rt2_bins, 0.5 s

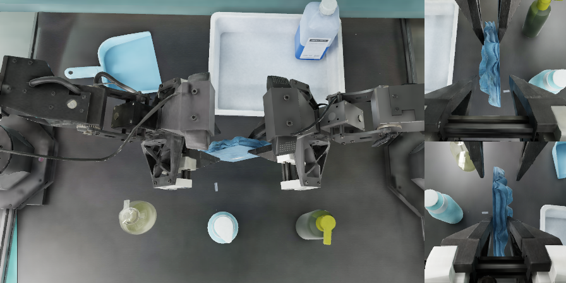R -10 -53 231, -3 68 -74, 100 8 3, 14. L -14 11 240, 1 -68 -73, -100 0 -1, 38. Camera -160 5 803, 26 1 -97, 2 -100 -1

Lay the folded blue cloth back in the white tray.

0 128 119 98 86 128 125 255 128 166 168 128 128 128 103
